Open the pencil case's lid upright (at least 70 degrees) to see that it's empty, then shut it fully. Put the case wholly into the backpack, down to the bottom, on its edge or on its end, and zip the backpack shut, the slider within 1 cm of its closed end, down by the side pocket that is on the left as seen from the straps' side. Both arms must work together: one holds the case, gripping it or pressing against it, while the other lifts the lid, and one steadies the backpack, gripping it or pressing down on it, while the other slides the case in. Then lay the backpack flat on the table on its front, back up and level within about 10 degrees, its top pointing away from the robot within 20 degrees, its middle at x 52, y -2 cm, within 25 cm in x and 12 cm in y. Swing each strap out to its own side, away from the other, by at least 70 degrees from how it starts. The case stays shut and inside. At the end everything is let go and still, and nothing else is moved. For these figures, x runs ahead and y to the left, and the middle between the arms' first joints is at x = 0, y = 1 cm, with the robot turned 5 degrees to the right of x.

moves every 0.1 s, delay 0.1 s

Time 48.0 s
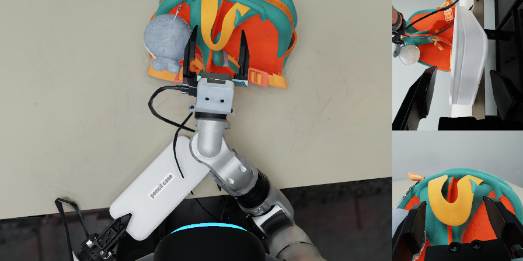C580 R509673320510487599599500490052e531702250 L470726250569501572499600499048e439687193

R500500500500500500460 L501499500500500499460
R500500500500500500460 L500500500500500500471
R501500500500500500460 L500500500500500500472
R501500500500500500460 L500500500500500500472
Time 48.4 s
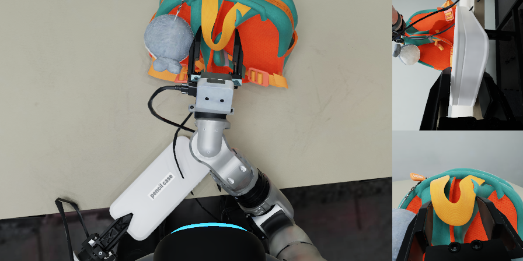C580 R509673320510487599600500490049e531702251 L470725250569501572499600499029e438686193

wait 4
R501495500 L499489501
R500491500 L498478501499500499490
R503490497500498500490 L486472506495496494490
R505491495501495501490 L475471512493492489490
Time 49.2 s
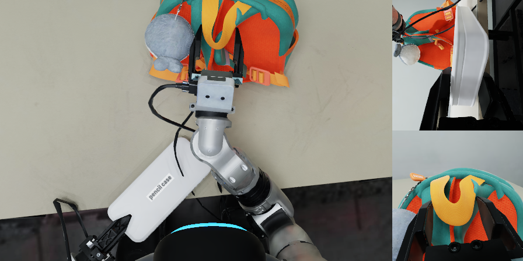C580 R509672320509489599600499491049e532702251 L469722250569504572499600496029e437684192

R504492495502495501490 L477479512494492490490
R507494493502492501490 L475480512493492489490
R510495490502489501490 L471479513491491488490
R509494491502491502490 L476483511492492490490
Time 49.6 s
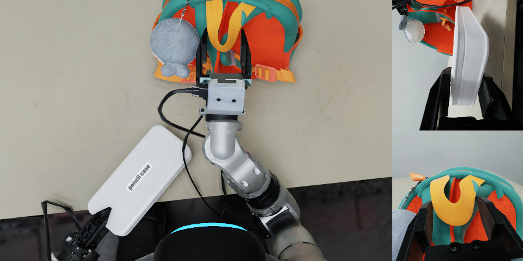C580 R511672319502489599600499498049e535702250 L461715253563504578511599487029e433678192

R509493491502490502490 L478484518491493489490
R509494490502487502490 L478483526489494488490
R509493492502491502490 L482486521492495490490
R509492492502491503490 L487488526492496489490
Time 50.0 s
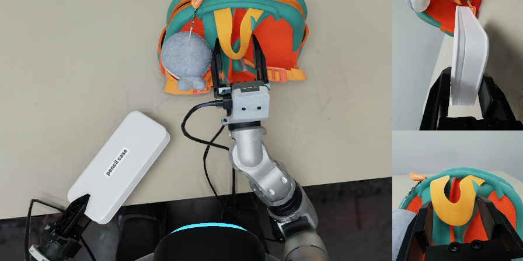C580 R516672316490490599599499510049e543704247 L453711258558507581523594475029e429673196

R509493491502489502490 L490490533490498489490
R510494492502491502490 L491491532491498489490
R512493492502491502490 L490492532489497488490
R511493491502489503490 L490492535488497488490
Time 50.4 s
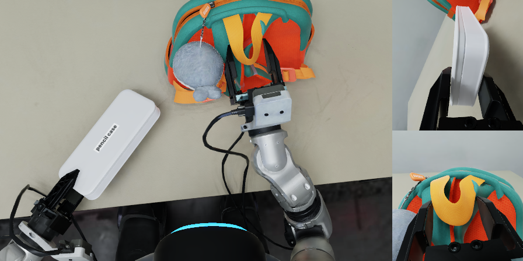C580 R519672314479490597598499521049e549704245 L450709268558511581534587465029e424671204

R511493492503491502490 L491492531490498489490
R511492493503491502490 L490492531489497488490
R512493492503489502490 L490492535488498487490
R512492493503491503490 L491491532490498489490
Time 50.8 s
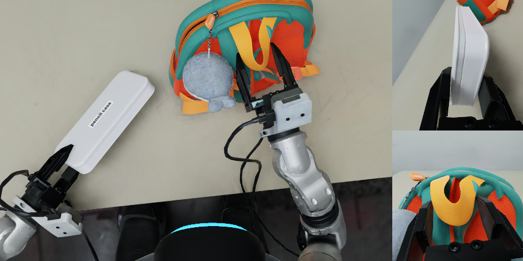C580 R523672311466491594594499534049e555704241 L447707281559516579545575451029e422671214

R510494495503493503490 L490492532490498489490
R509497496503494503490 L489492534488499489490
R509498497502495502490 L489489533491498490490
R506498498502498502490e509497493 L490487527488499490490
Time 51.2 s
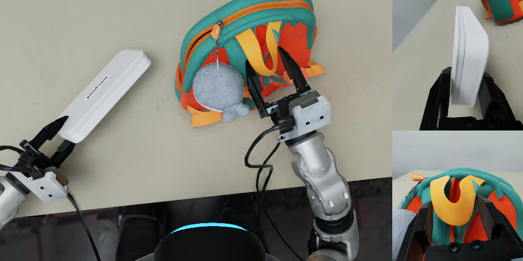C580 R525672309459490591591501541049e559703237 L446705291561519577553562443029e421671222

R504500499 L493482525486501489490
R502500500 L498470519485505488490
R502499500 L502465510485507489490
R502499501 L506461503485509489490
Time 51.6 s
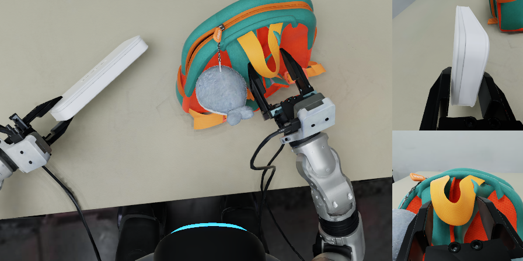C580 R526672309457488590590501543049e561703236 L444701297566526570557543430029e421669227

R502500500 L509458502487510489490
R502499500 L509455503488510489490
R503499500 L509456502487510489490
R502500500 L507458502488509490490
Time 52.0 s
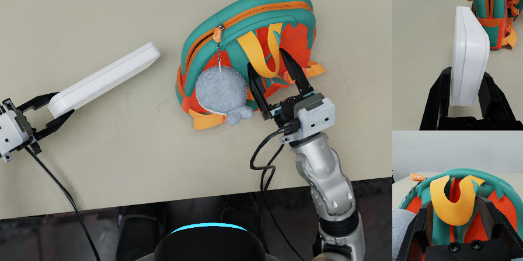C580 R526672309457488590590501543049e561703236 L448691296578531554551519416029e421661229

R503499501 L506463501490508492490
R503499501 L503468502492506494490
R503500500 L501476503497503496490
R503500501 L500479503498502497490
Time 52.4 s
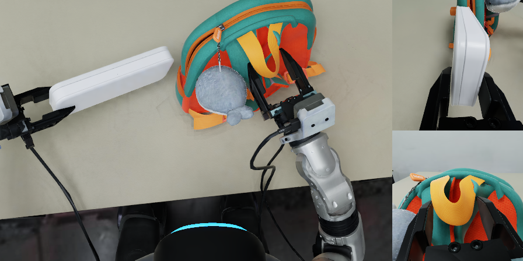C580 R526672309457488590590501543049e561703236 L450682295586531541543500410029e421659232

R503499501 L501479503499503497490
R503499501 L502477504500503497490
R503500501 L500481503499502497490
R503499501 L500483502499502498490
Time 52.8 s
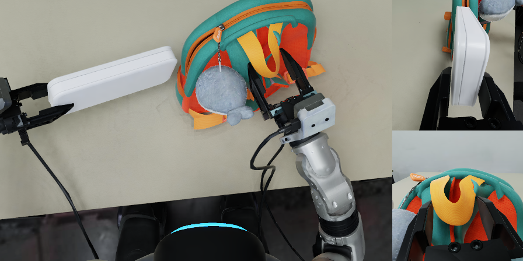C580 R526672309457488590590501543049e561703236 L451678295588530536540493408029e422658234

R503499501 L501482502499502498490
R503500501 L501483502499502498490
R503500501 L500485502
R503500501 L499488503
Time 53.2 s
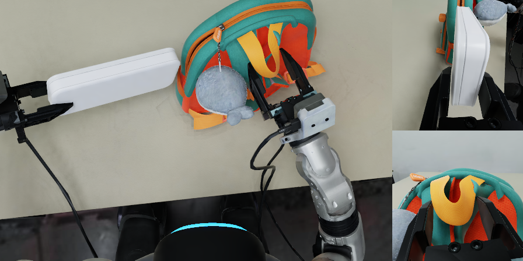C580 R526672309457488590590502543049e561703236 L452675294590529532537487408029e422658236

R503500501 L499490503504500500490
R503500500 L499489503505500500490
R503500501 L500489503505500499490
R502500500 L500489503505500499490
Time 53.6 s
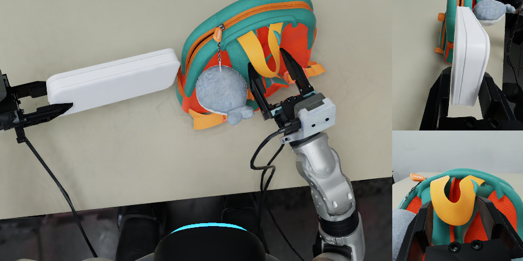C580 R526672309457487590590502543049e561703235 L452676294590530531536485408029e422658236

R502500500 L500488504505500500490
R502500500 L500487504505500500490
L500488504505500500490
L499489503505500500490
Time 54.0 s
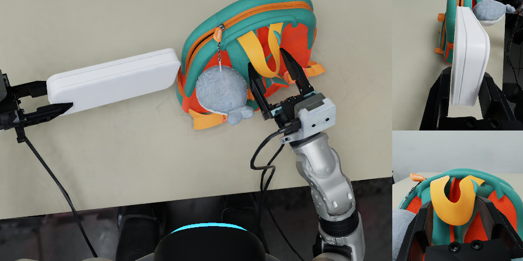C580 R526672309457487590590502543049e561703235 L452675294590530531536486408029e422658236

L499489503505500499490
L499489503505500499490
L499488503505500500490
L500488503505500500490
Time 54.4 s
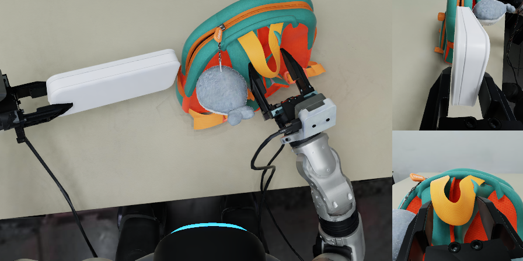C580 R526672309457487589590502543049e561703235 L452676294590530531536485408029e422658236

L500488504505500500490
L500488504505500500490
L499488504505500500490
L499489503505499500490
L499488503505500500490
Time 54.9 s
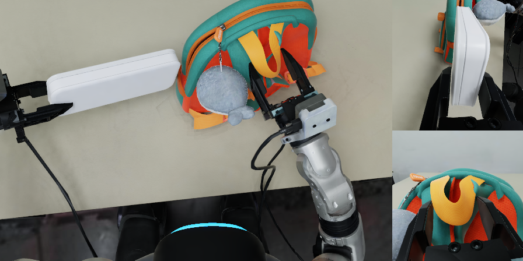C580 R526672309457487590590502543049e561703235 L452676294590530531536485408029e422658236

L500488503505500499490
L500486504506500499490
L500487503505500499490
L500487504505500499490
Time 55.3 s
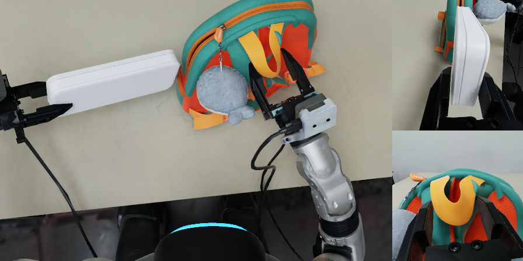C580 R526672309457487590590502543049e561703235 L452676294590530531536485408029e422658236

L500487504505500499490
L500487504505500499490
L500488503505500500490
L500487503506500500490
L508488504506499500490
L514487504506497500490
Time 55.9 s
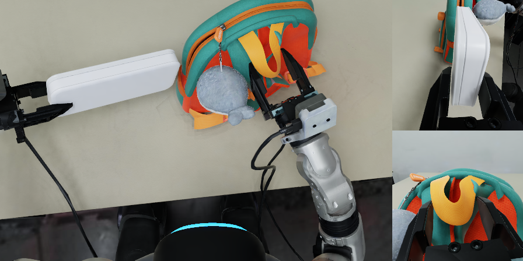C580 R526672309457487590590502543049e561703235 L452676294590530531537485408029e422658236

L520486505506498500490
L522486508506499500490
L522487510505500501490
L522488511504500501490
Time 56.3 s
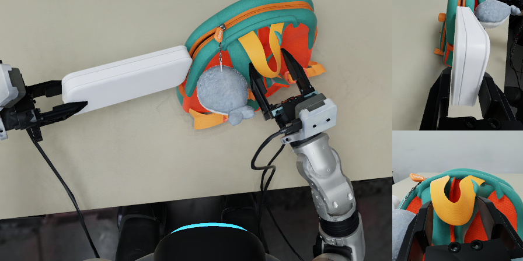C580 R526672309458487590590502543049e561703235 L458677295589531534539485409029e422658235

L521490511504501502490
L522492511504501502490
R498500500 L525494511503501504490
L528495511502502505490
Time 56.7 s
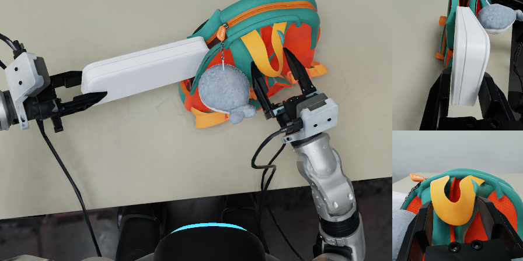C580 R527672309459487590591502542049e561703235 L465677299588533534540486409029e423659239

L532497513501502507490
L535498515500502508490
L536501516499501510490
L536503516499501510490
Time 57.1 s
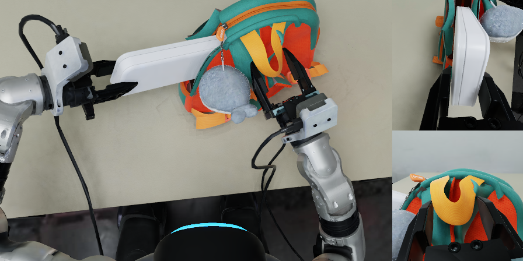C580 R527672309458487590591502542049e561703235 L477679304586542531539487409029e426661247

L534506514500501509490
L533508514500501507490
L530509514501501505490
L527505513502500504490
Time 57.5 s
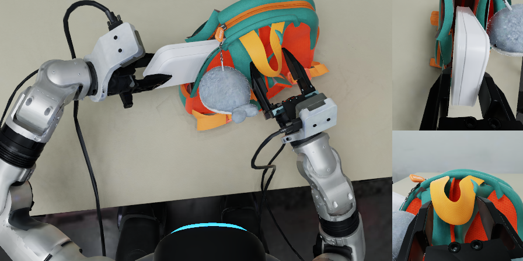C580 R526672309458487590591501542048e561703235 L491687308580553526539486409029e434664258

L522500512503500503490
L519496511503501502490
L517494510504501501490
L514492509504501500490
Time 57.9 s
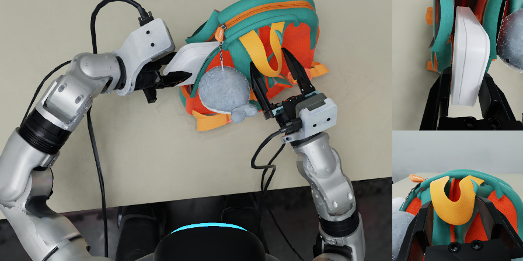C580 R526672309458487590591502542048e561703235 L496691310578558525540486409029e439665262

L512490508504500500490
L510488508505500499490
L510487508505501499490
L510487508505501499490
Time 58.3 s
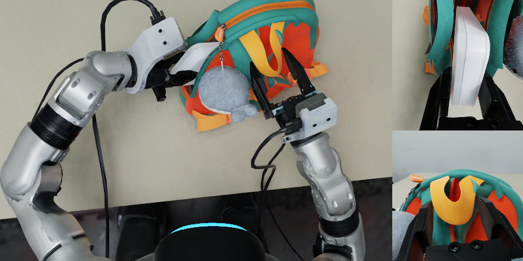C580 R526672309458487590591502542048e561703235 L499694311577559525540486410029e442666264

L510488508505501499490
L511488507505501498490
L510486506505501498490
L509483505505502497490
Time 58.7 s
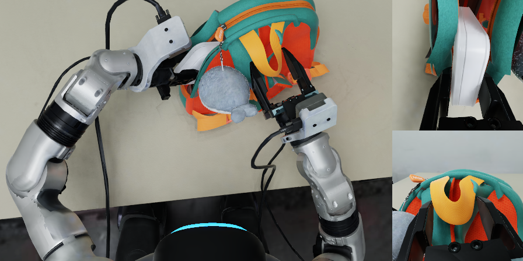C580 R526672309458487590591502542048e561703235 L501696312575561525541486410029e443667265

L508483505505502497490
L508483504505502497490
L507483504505501497490
L507482504506501498490
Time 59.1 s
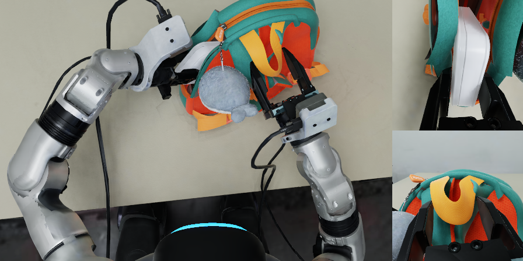C580 R527672309458487590591502542048e561703235 L501696312576561525541486410029e444667265

L507482504505502497490
L507482504505502497490
L507482504505502497490
L507482504505502497490
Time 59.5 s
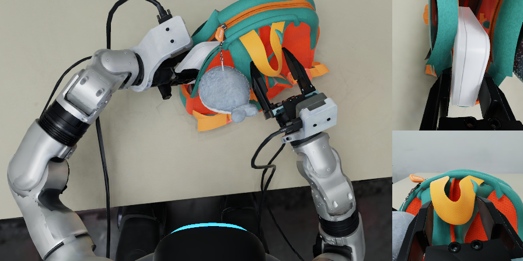C580 R527672309458487590591502542048e561703235 L501696312575561525541486410029e444667265

L507482504505502497490
L507482504505502497490
L507482504505501497490
L507482504505501497490
L506484504505501497490
L506484504505501497490
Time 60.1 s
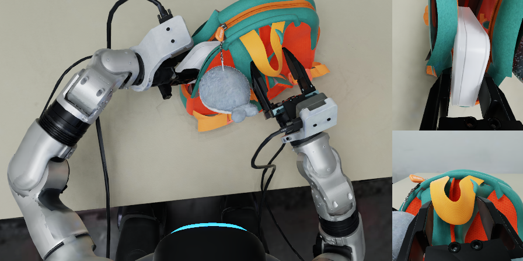C580 R527672309459487590591502542048e561703235 L501695312575561525541487410029e444667265

L506484504505501497490
L506484504504501497490
L506484504504501497490
L506484504504501497490
L506484504505501497490
L506484504505501497490
L506484504505501497490
L506484504504501497490
L506484504504501497490
L505487503504501498490
L505489502503501498490
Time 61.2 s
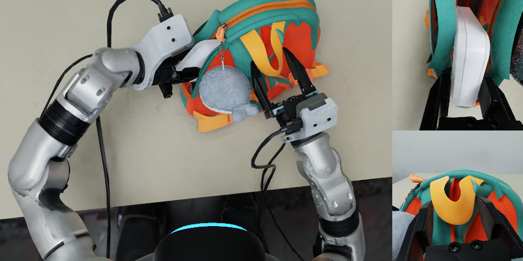C580 R527672309459487590591502542048e561703235 L501694312576560525541487410029e444666265

L505489502503501498490
L503487502503501498514
L501486501503501498507
L494480498503502498505
L487476495503502497500
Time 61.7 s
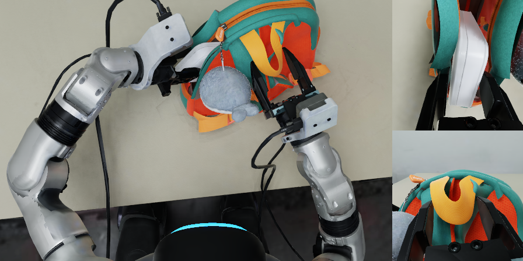C580 R527672309459487590591502542048e561703235 L501693313576560526541488409033e443666265

L486480495503501497500
L488487496503500498500
L492492496502500498500
L492492497503500498500
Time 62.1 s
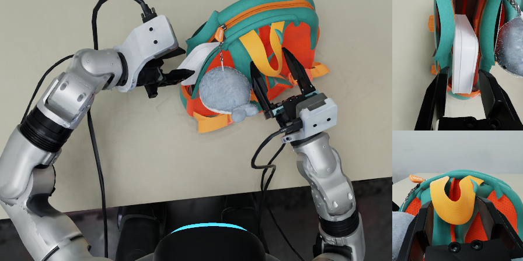C580 R526672309458487590591502542048e561703235 L496688311578557526539489408034e439664262

L493493498503500497500
L492493499503500498500
L493493499502500498500
L495493500
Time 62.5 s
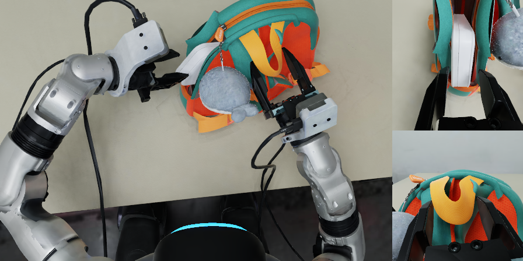C580 R526672309458487590591502542048e561703235 L494687309579555527538491408034e437665260

L497495501
L498496502
L497496503
L497497503
